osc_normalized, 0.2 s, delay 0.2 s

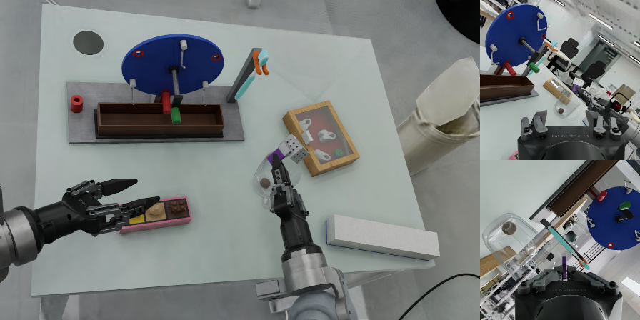R 510 -167 127, 100 6 -6, 0 71 70, 7. L 446 81 145, 39 -90 -18, -68 -41 61, 66. Camera 161 195 880, 40 -33 -86, -13 -94 31

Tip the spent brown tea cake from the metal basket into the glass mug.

[0.158, -0.059, 0.049, 0.334, 0.127, -0.041, 1.00, 0.186, 0.037, -0.015, 0.252, -0.144, -0.218, -0.41]
